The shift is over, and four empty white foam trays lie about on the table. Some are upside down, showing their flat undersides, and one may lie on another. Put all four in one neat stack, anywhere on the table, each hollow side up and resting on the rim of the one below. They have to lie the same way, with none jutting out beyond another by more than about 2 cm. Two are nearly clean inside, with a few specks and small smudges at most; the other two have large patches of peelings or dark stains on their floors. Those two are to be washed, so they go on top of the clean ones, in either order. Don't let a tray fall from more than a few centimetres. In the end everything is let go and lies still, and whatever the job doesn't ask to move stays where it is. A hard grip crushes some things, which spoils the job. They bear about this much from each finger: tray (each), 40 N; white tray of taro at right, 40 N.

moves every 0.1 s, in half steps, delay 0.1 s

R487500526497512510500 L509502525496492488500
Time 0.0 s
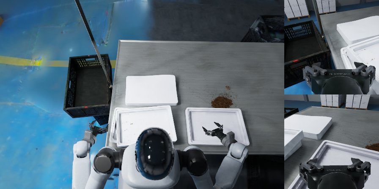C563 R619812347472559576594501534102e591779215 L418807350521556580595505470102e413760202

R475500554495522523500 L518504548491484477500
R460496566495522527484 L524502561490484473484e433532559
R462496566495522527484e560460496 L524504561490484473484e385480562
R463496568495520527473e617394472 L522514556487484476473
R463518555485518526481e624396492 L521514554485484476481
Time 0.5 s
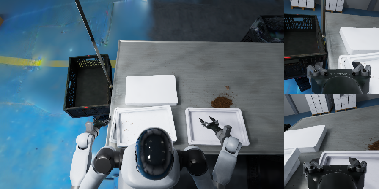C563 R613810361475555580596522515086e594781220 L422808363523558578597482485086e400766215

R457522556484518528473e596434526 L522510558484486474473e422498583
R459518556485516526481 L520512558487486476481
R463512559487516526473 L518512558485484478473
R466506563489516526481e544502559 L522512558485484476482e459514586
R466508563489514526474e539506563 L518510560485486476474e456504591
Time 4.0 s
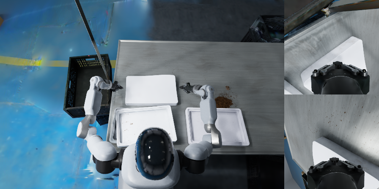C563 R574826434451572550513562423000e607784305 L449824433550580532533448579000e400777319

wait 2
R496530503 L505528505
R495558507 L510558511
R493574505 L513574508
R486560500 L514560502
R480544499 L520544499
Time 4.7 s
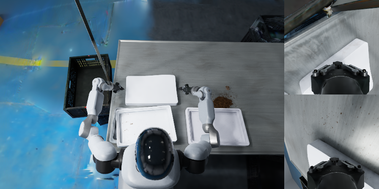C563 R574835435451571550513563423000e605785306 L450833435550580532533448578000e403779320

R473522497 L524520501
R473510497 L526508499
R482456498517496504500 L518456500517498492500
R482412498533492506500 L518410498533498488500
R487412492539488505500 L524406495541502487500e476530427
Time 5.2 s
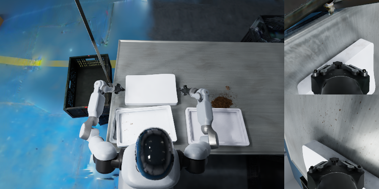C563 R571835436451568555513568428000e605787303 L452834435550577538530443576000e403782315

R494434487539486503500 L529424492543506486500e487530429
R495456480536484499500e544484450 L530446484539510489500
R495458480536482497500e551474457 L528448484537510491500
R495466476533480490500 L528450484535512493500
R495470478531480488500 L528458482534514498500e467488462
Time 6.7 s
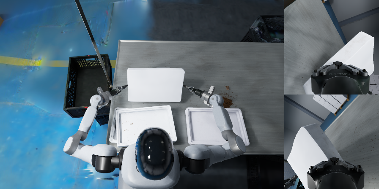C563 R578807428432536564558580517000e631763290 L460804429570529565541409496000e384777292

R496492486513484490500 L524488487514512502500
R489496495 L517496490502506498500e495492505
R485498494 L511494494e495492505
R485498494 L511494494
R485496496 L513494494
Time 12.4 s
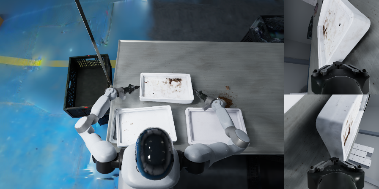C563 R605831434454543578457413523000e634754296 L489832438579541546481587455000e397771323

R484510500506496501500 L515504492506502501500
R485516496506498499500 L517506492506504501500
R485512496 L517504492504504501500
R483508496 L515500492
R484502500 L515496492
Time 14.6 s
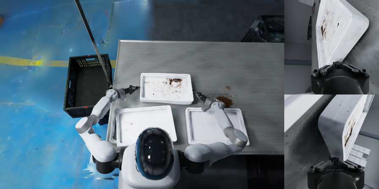C563 R605834434455539580452414515000e633756296 L489834438578540548477590462000e397772322

R482520500 L509522495
R498508500 L492506497
R514502498 L476498499
R528456500 L464456503
R542416500 L451418509
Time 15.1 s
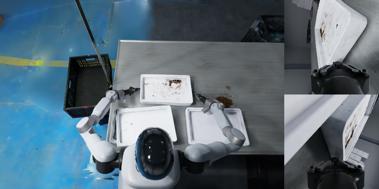C563 R605838433452539578448415510000e632757298 L488837436580540546474590466000e398772322

R541430503 L465434511
R523474503 L489478506
R504502499 L494510499
R508502499 L488508504
R510502499 L486508504
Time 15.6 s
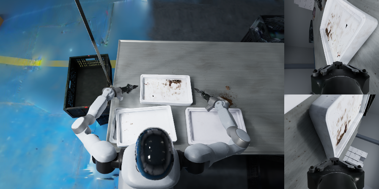C563 R609828434452539579448415510000e635752296 L484827437580539546475591467000e393768321

R510502499 L486508504
R508500499 L488506504
R508500499 L492504501
R506500499 L494502501
hold
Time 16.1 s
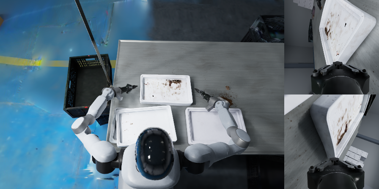C563 R610828434452539579447416510000e635752295 L483828437579540547474591466000e392768321

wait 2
R479484491501494490500 L493490495
R455468482501486480500 L487480490
R435456478503480477514 L486474488500498500514
R430458477503480477506 L490472485500500500507
R430468473503478475507 L491474481500502500511
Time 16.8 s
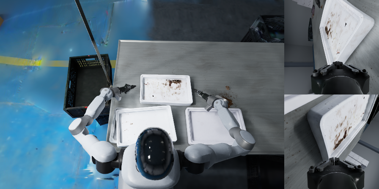C563 R602823430452546575435424505004e638746292 L480825435578541547474590465004e389766318

R428474473503478475500 L488472483500500502506
R426478474503478475509 L488474483498500502515
R424480474503476475507 L492472485500500500512
R426480474503474477511e501500496 L490474485500500500518
R428482473503474477508e500502498 L490474483500500500513
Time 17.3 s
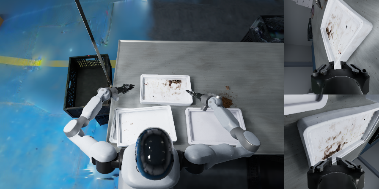C563 R586819422450557566419442489015e640741290 L476819431577542547473589465023e383762314

R428482473503476479511 L488474483500500500518
R424482472503474479508 L488476483500502500513e478474489
R426484472503472479511 L488476483500500500518e478474489
R424486474503472479508 L488474485500500500513
R424486474503472479512 L490474483500502502519
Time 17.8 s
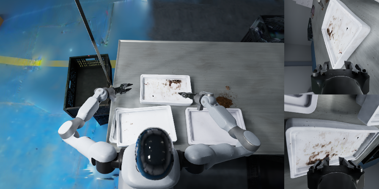C563 R569817415450566555414461468030e640741291 L471814427577543547472589464049e378757311

R422486472504470481508 L488474483500500502513
R424488474502470482512 L488472483500500500519
R424488472502470482508 L487476481500502500514
R422486474504470483512 L485478482500500500520
R424490472504468485508 L486478484500500500514
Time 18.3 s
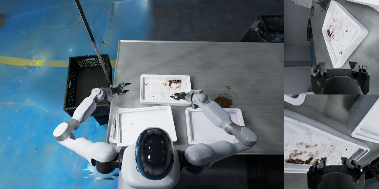C563 R552815407450575544419478446047e637741298 L467808423576545547471588463076e374753307

R426492472502468486509e486480548 L487478481500500502520
R428492471502468484506e483472555 L487478481500500502514
R428492473502466484500 L487478481498500500511
R426494472502466486500 L485480482498500500505
R428496473502468488500 L483480482
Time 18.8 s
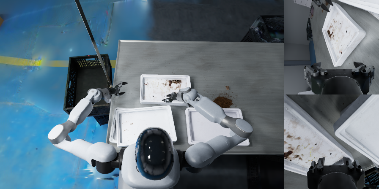C563 R535815399451582530435489424057e633737310 L462803419575546547470588462100e370748302

R430496471502466488500 L485480480
R432498471502466488500e464454563 L485482480
R432498471502466488500e458452566 L485480482500502502500
R432500473502466488500 L485480482
R432500475500466488500 L485478482
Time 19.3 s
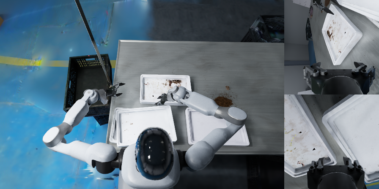C563 R518815391453586517460496408057e625727325 L457799414574547547469587462101e366742297

R432502475501466490500 L485480482500500500500
R434502476501466492500e439446561 L485482480498500500500
R438504476501468494500e437438555 L485484482
R453502482503472492500 L488488483500500502500
R462504485501478494500 L490490487
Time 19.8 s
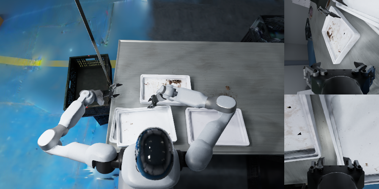C563 R502816384456590504489499401057e611717339 L452795410574549547468586461101e364737292

R466504488499484496500 L494490489
R473506492500486498500e457458524 L495490493
R477504493502488498500e460452519 L497492492
R488504500503492496500 L499492494
R487502496500492498500 L501494496
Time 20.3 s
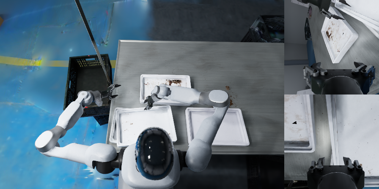C563 R495817381458591498502499400057e601710345 L449794408573549547467586461101e363734289

R487502496500494500500e475474509 L501494496
R488502498502494500500e473468510 L499494496
R492502497502494498500 L499494496
R489502495500494498500 L499494496500500500500
R492502497 L502494498
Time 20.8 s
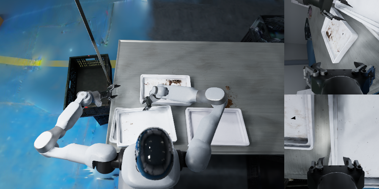C563 R492818379459591496507499400057e596706347 L449793407573549547467586461101e362733289

R494500499e484484504 L502496500
R498500500e488484502 L502496500
L502496500
L502496500
hold
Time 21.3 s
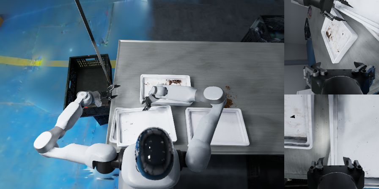C563 R492818379459591495508499400057e594704348 L448793406573550547467586461101e362733288

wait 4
R500516498498498500500
R497534496496496503500
R501550494
R505554495
R504540497
R502526498
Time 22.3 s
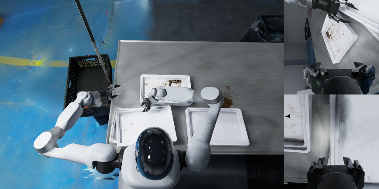C563 R491827379458591494510498401057e593709350 L449793406573549547467586461101e362733288

R500512500500500500460e492498503
R502506498500500500460e494494503
R502502500500500498460
R502500498500500500473
R502502498500500500477
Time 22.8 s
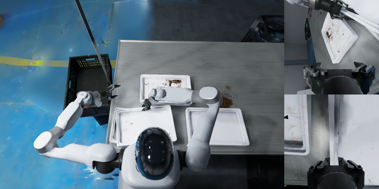C563 R491829379459591494510498401024e591709350 L449793406573549547467586461101e362733288

R502502498500500500477
R502502500500500500477
R526462501
R548422500
R564434508
R567472503
R572492498500504500490
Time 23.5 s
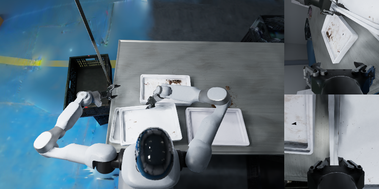C563 R499819379458591494510498401024e599702345 L449793406573549547467586461101e362733288

R571490501
R570490499
R570492499
R571494501
R571494503500504500490
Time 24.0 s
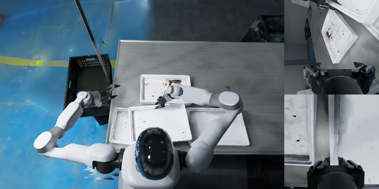C563 R520817379458591495509498400024e612699335 L449793406573549547467586461101e362733288

R571494503
R571492501e545508458
R571494501e543510456
R567494503498504502490
R571494505
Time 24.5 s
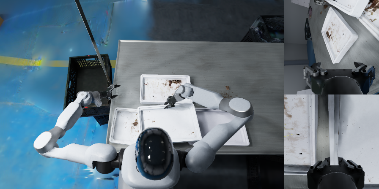C563 R538816379459591495508498400024e622700325 L449793406573549547467586461101e362733288

R573494506
R573494506502504500490
R573496504
R573498502500504502490
R571498505
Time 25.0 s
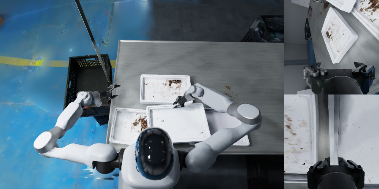C563 R556816380458591496506498400024e629700316 L449793406573549547467586461101e362733288

R573498506
R573496506500504500490e524518465
R573498506e524520465
R569498505
R571500505
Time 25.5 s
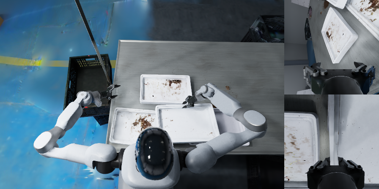C563 R573816380458591496505498400024e634703308 L449793406573549547467586461101e362733288

R573500506500504500490
R575500506
R577500506502504500490
R575502504e511518478
R575502504500504500490
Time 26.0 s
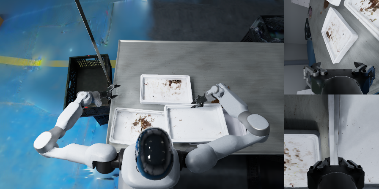C563 R593816381458591497504499400024e637706302 L449793406573549547467586461101e362733288

R573502504
R573502506
R573504504500506500490
R575504504
R577506502
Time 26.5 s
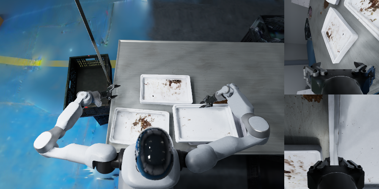C563 R611817381457590498502499400024e638709301 L449793406573549547467586461101e362733288

R577506502
R575506504
R573506504500504500490
R545502504
R539504505
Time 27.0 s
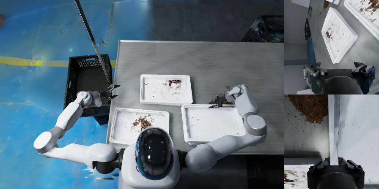C563 R629819381457590499500499400024e638711303 L449793406573549547467586461101e362733288

R537506505
R545508502
R537506503
R527504505
R521502505
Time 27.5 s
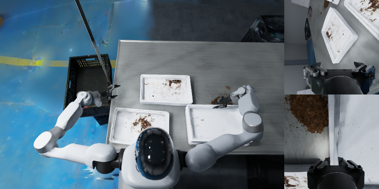C563 R638821381457590499500499400024e636714307 L449793406573549547467586461101e362733288

R515500504500502500490
R511502505e500510500
R508504503
R508506501
R508506501
